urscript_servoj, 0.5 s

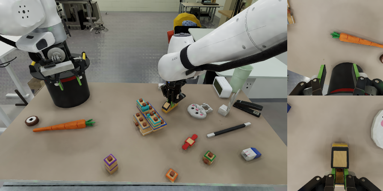R joints 39 18 -13 -115 6 133 72, 540 -140 33, 0 0 -100, -72 -69 0, 13. L joints -16 -24 -1 -133 -1 114 140, 425 271 222, 7 -4 -100, -46 89 -7, 54. Camera -64 7 562, 78 -1 -62, -1 -100 1
servoj([0.6744, 0.3119, -0.2219, -1.9988, 0.0965, 2.3134, 1.2527]) # right
rq_move(214) # right
servoj([-0.2790, -0.4138, -0.0145, -2.3231, -0.0177, 1.9945, 2.4382]) # left
rq_move(88) # left

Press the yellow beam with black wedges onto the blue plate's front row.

servoj([0.6758, 0.2519, -0.2250, -1.9728, 0.0736, 2.2284, 1.2676]) # right
rq_move(255) # right
rq_move(87) # left
